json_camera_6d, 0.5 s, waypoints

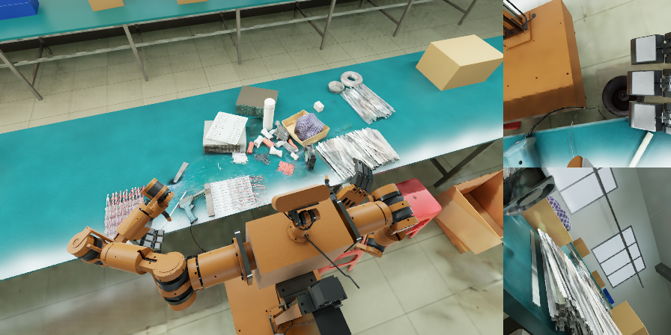R 457 46 1344, -27 -55 79, -96 24 -16, 114, tips -129 -30 147, -227 -163 111, -203 -195 108, -176 -221 95. L -435 297 1273, 79 27 55, -28 96 -7, 64, tips -135 54 133, -156 127 129, -133 156 129, -106 180 117. Camera 1281, 1 -56 -83
{"right": {"position": [0.457, 0.046, 1.344], "rotation": [0.104, 0.800, 0.590, -0.956, 0.244, -0.162], "gripper": 0.114, "thumb": [-0.129, -0.030, 0.147], "index": [-0.227, -0.163, 0.111], "middle": [-0.203, -0.195, 0.108], "ring": [-0.176, -0.221, 0.095]}, "left": {"position": [-0.435, 0.297, 1.273], "rotation": [0.545, 0.102, -0.833, -0.282, 0.957, -0.068], "gripper": 0.064, "thumb": [-0.135, 0.054, 0.133], "index": [-0.156, 0.127, 0.129], "middle": [-0.133, 0.156, 0.129], "ring": [-0.106, 0.180, 0.117]}}

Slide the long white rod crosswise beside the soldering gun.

{"right": {"position": [0.457, 0.046, 1.344], "rotation": [0.104, 0.800, 0.590, -0.956, 0.244, -0.162], "gripper": 0.114, "thumb": [-0.129, -0.030, 0.147], "index": [-0.227, -0.162, 0.111], "middle": [-0.203, -0.194, 0.109], "ring": [-0.176, -0.221, 0.095]}, "left": {"position": [-0.435, 0.297, 1.274], "rotation": [0.540, 0.100, -0.836, -0.286, 0.955, -0.071], "gripper": 0.063, "thumb": [-0.134, 0.054, 0.133], "index": [-0.155, 0.126, 0.128], "middle": [-0.132, 0.155, 0.129], "ring": [-0.107, 0.180, 0.118]}}
